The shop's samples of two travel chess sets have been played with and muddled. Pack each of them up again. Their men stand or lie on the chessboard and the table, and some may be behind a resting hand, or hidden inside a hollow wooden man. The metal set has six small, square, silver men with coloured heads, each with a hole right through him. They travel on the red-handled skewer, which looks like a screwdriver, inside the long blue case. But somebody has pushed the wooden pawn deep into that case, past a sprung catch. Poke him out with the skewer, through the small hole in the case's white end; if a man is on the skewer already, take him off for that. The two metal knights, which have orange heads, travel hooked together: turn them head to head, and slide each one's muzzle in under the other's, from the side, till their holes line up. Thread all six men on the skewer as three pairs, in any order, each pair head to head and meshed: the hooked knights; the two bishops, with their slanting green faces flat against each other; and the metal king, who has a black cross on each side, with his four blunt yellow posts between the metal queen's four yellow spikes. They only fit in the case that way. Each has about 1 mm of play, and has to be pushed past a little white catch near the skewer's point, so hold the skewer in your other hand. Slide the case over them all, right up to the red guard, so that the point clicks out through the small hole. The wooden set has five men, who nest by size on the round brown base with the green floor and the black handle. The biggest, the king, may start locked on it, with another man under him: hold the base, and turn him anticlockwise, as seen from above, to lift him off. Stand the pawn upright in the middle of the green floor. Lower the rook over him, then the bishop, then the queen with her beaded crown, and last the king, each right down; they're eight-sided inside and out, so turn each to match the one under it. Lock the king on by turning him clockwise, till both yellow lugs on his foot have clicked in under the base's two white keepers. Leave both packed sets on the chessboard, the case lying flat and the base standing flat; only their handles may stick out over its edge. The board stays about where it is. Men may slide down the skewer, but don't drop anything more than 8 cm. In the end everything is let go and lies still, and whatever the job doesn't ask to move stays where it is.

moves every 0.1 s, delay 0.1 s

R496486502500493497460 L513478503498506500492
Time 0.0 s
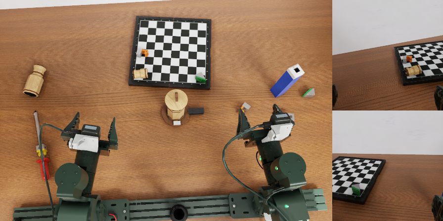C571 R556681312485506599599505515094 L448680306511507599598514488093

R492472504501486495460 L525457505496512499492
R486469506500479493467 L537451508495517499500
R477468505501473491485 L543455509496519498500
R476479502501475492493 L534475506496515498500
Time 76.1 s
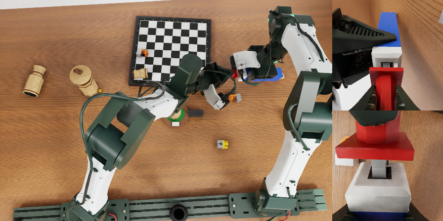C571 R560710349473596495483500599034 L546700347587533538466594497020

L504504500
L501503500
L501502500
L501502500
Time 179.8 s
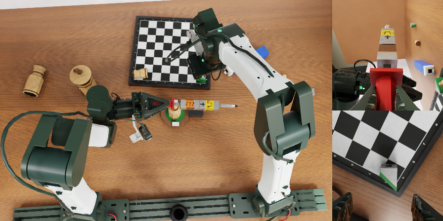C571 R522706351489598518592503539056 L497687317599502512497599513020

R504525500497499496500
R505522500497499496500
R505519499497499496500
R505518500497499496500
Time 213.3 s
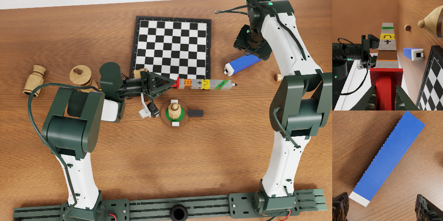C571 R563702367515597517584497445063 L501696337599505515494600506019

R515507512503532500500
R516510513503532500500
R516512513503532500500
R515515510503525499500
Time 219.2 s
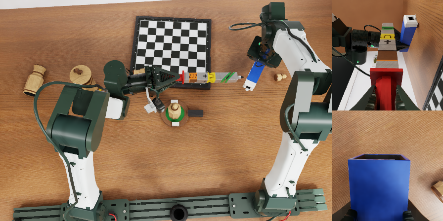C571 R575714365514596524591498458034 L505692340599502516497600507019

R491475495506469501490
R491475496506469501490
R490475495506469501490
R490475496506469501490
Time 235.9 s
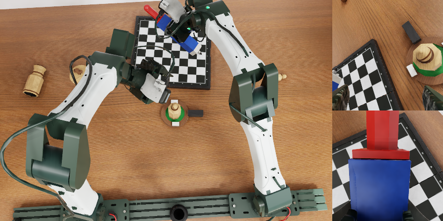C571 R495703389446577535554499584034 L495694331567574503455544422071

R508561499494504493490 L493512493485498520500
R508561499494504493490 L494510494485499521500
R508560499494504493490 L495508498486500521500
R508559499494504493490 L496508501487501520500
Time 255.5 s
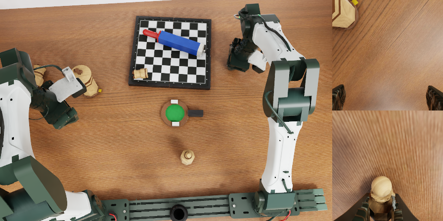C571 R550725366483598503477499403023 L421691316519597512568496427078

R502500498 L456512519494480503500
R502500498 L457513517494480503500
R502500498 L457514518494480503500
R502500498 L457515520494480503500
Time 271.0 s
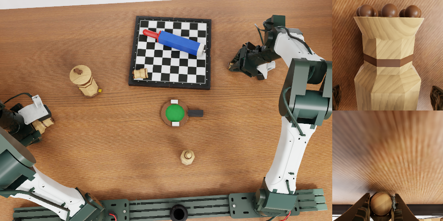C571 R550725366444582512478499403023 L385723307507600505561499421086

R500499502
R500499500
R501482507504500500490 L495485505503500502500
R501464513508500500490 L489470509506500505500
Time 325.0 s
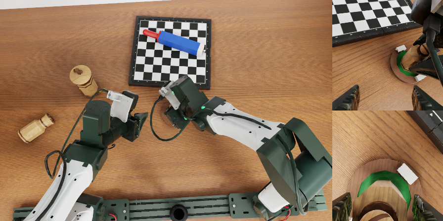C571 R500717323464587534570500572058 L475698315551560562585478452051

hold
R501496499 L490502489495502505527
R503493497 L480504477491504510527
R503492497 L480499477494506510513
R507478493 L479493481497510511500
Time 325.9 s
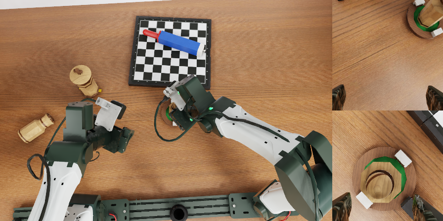C571 R505710319466588533570500572058 L461700303538581544587484453078

R513457487 L479501490494511511500
R506464492503499503500 L486500494497510509500
R498474499503499504500 L480501495495510511500
R494483503503499504500 L471503492490511515500
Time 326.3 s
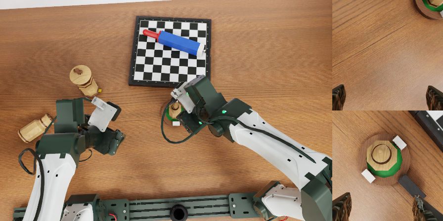C571 R510703315467589533570500571058 L455700300533588534585488449078

R494484503503499503500 L462505493487512518500
R494484503503499503500 L459504495488513519500
R493484504503499504500 L457504496487514520500
R494485504503499503500 L456505496486514521500
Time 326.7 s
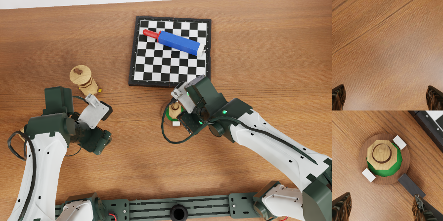C571 R509701315466588533570500572058 L442701298520597516583492444078

R495489502502499503500 L455505498485514521500
R497495500 L453505498484514521500
R499499499 L452504500484513520500
L452504501483513520500
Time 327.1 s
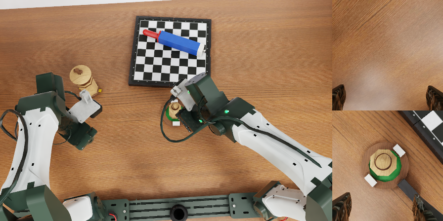C571 R508699316464587535569500572058 L428703300501600499577499437078

L452504504482512521500
L452503505482512521500
L466501501487509515500
L466500504487509514500
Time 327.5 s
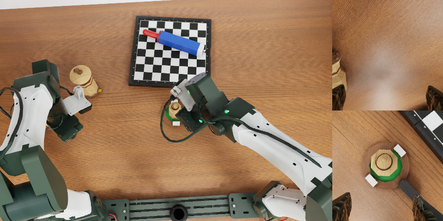C571 R508699315464587534569500572058 L415704303482597485571502430078

L464500509485509515500
L469502509487508513500
L469502510486507513500
L469500513487507512500
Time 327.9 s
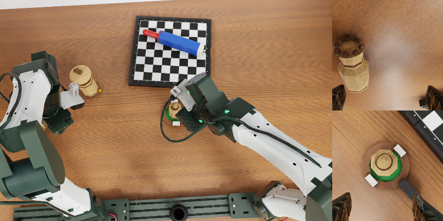C571 R508699315464587534569500572058 L406705308469592476566503425078

L468501516487507512500
L476501508489506509500
L481505500491505507500
L484508495493503504500
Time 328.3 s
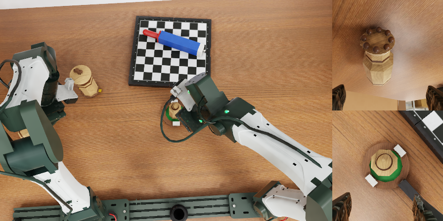C571 R508699315464587535569500572058 L398706313459586470563503422078

L486512494494503503500
L489513494495503502500
L492512492494503501500
L495513489493503500500
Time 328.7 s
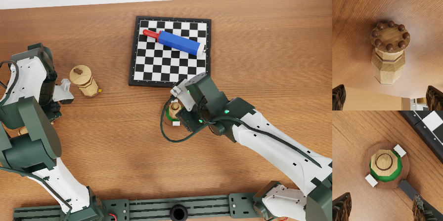C571 R508699315464587535569500572058 L394708314456585470562505422078

L496514488492502500500
L496514487492502500500
L496515487493502500500
L498513487493502500500
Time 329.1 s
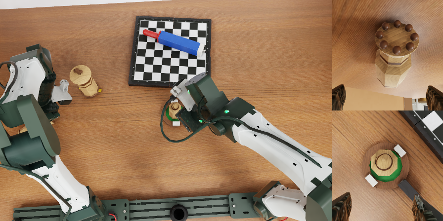C571 R508699315464587535569500572058 L391710314455584470562505422078

L500511486493502499500
L502509487493502499500
L502508488493502499500
L502508488493502499500
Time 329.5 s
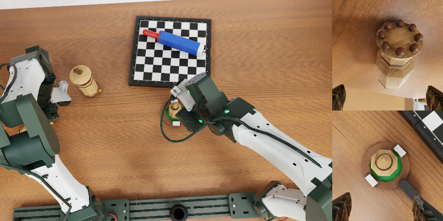C571 R508699315464586535569500572058 L391710314454584469562505422078

L502508488494502499500
L502507491495502499500
L501504494497501499500
L500502498
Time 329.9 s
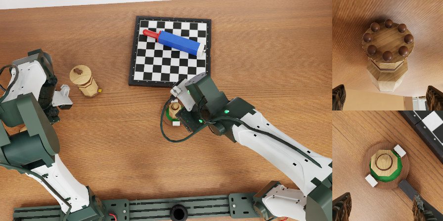C571 R508699315464586535569500572058 L391712312455582466561501420078

hold
hold
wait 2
L492511494499500500500
L484522488499499501500
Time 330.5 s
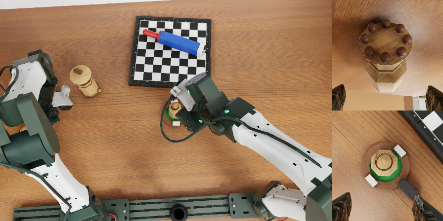C571 R508699315464586535569500572058 L391713311455583466561501420078

L486520487
L488518487496501500500
L488518491
L492513493
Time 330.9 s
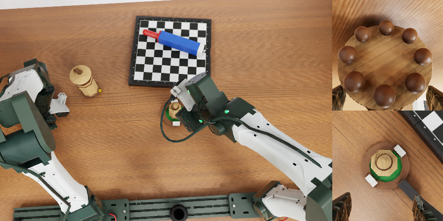C571 R508699315464586535569500572058 L386721308454582465562501421078

L497506494
hold
L500499502
L500499502
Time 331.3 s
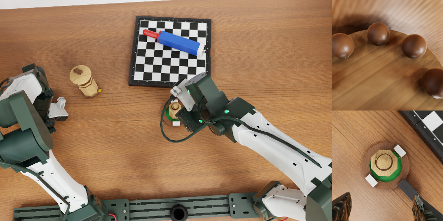C571 R508699315464586535569500572058 L385723306455581464561499421078

L500499502
L500499502
L500499502
L500499502501500500460
L500499502501500500460
L500499502501500500460
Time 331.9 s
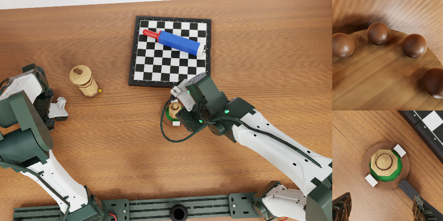C571 R508699315464587535569500572058 L385723306454581464561499421045

L500499501501500500460
L500499501501500500460
L500499501501500500460
hold
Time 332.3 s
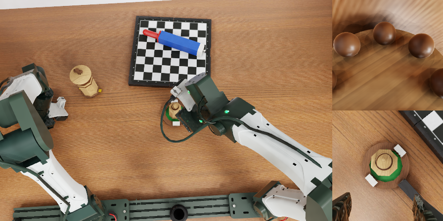C571 R508699315464587534569500572058 L385723306454581464561499421045

hold
R505499498501498506500 L498486506504500501490
R511498496503495512500 L495472512507500503490
R510498495501495511500 L494472514508500503490
R508498492501492512500 L503466506508500501490
R507498491502490514500 L514465495506500497490
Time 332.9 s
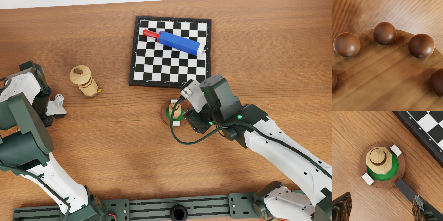C571 R512698315453580537567505574058 L384718307453582467561503421045

R507499490501491512500 L516471492505500496490
R504498490501490512500 L525481489507499493490
R503498491501490513500 L535490486509500490490
R505498491501490514500 L544492483511500487490
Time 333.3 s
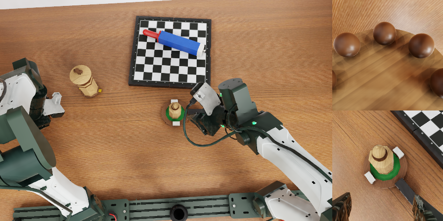C571 R516698314442572537562511577058 L389711303457586471561503421045

R502497491500491511500 L536492490510499489490
R501496490501490511500 L537492494511498488490
R503496491502490513500 L543494493511498487490
R506497490502490514500 L550492491513498485490
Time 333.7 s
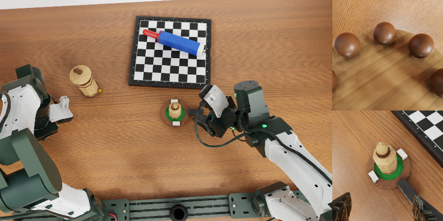C571 R519698313432564535556515581058 L400708299466592479561505421045

R502497491501492511500 L552490496514498484490
R497496492500493507500 L552490498514497483490
R495496494500495504500 L552492499513497483490
R497497497500497503500 L553492500513496482490
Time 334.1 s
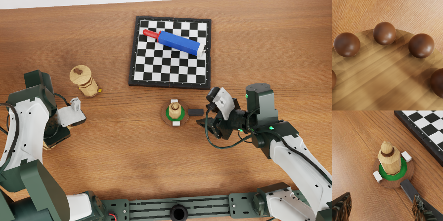C571 R520697311425558532551518584058 L414704297478597493561508421045

R498498497499498502500 L554491501513496482490
R498499498 L553491501513496482490
L554491501512496481490
L554490502512496481490
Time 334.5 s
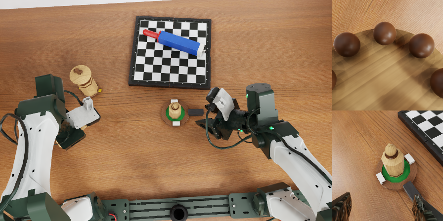C571 R519696311424557531549519585058 L428701298492599507562510422045

L553490503511496481490
L553489503511496480490
L553488505511496480490
L552488505510496480490
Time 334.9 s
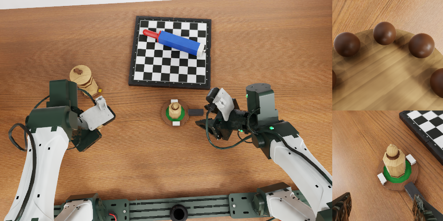C571 R519696311423556531549520585058 L443697299507598520563511423045

L552489505509496480490
L552490505508496480490
L552490505507496480490
L537493501503496484490
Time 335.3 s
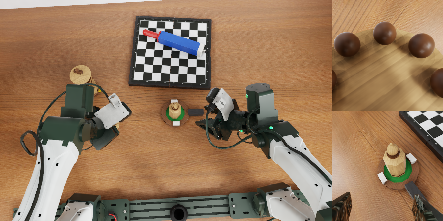C571 R519697310424557530549520585058 L458694303523592533564511424045

L536493501502495485490
L540492504504496484490
L547490506506497483490
L533493501502497486490
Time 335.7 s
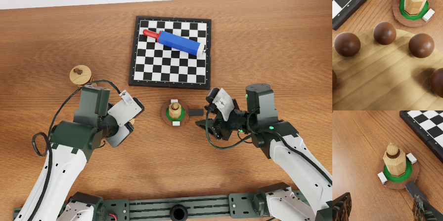C571 R519697310424557530549520585058 L470692307533585541566510426045

L532494502501496487490
L535493508503497486490
L542492511504497485490
L530499505500497489490
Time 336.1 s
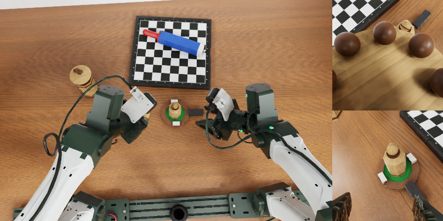C571 R519697310424557530549520585058 L481688311544575549568508427045

L528501506499497490490
L530497513502497489490
L535495518504497488490
L526499511501497491490
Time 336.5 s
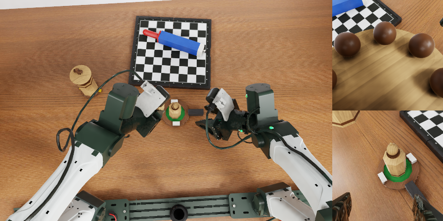C571 R519697310424557530549520585058 L492685317552566554569506427045

L523503511500497492490
L522503513501497492490
L522504513501498493490
L519506510500498494490
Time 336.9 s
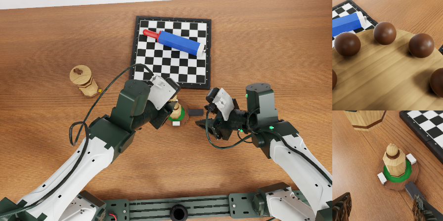C571 R519697311423557531549520585058 L499685322557559558570503428045

L515505507500498495490
L510508502499499497490
L505512499498499498490
L503514497497499499490
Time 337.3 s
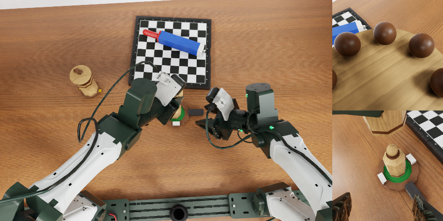C571 R519697311423557531549520585058 L502686325558555560571503429045

L503514497497499499490
L504513497
L504513497
L503512497
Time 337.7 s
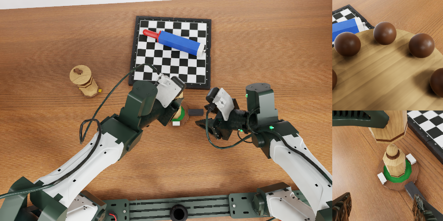C571 R519697311423557531549520585058 L502689325558556560571502430045

L503509497
L503506497
L503504497
L503504497
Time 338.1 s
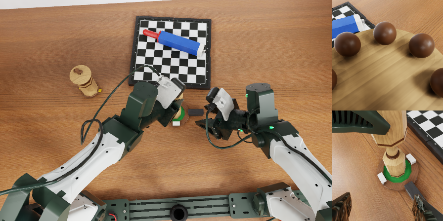C571 R519697311424557531549520585058 L502691325558556560571502430045

L503503497
L503504497
L503503498
L502502499
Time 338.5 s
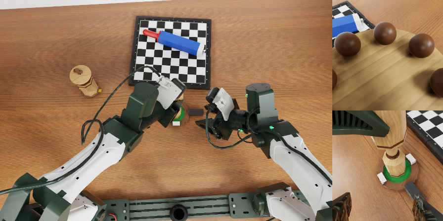C571 R519697311424557531549520585058 L503691324558556559571501430045

hold
hold
hold
L500507500
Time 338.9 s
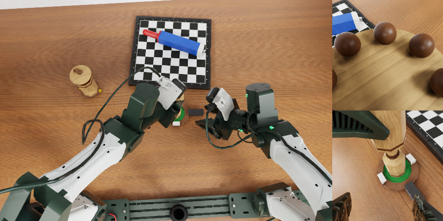C571 R519697311424557531549520585058 L503692324558557559571500430045

L500514500
L500519499
L499515499
L500511499
